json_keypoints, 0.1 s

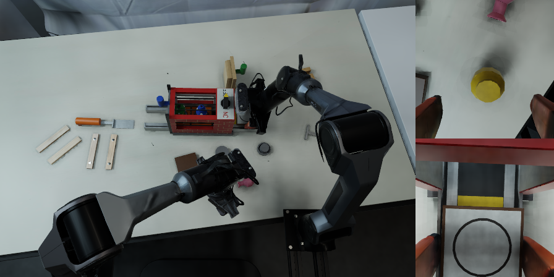R 348 -192 45, 6 32 -94, 99 -16 1, 64. L 128 -59 76, 0 0 -100, -91 -41 0, 77. Camera 6 -2 869, 32 -7 -94, -14 -99 2
{"right": {"points": [340.5, -230.9, 157.8, 306.7, -185.5, 44.0, 389.2, -198.5, 45.0]}, "left": {"points": [128.4, -58.9, 196.1, 83.6, -78.8, 76.2, 172.4, -38.9, 76.0]}}

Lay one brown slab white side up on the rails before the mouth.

{"right": {"points": [338.1, -230.7, 155.7, 309.0, -185.6, 42.4, 380.4, -197.2, 42.6]}, "left": {"points": [128.2, -59.1, 195.9, 83.6, -78.7, 75.9, 172.3, -39.0, 75.8]}}
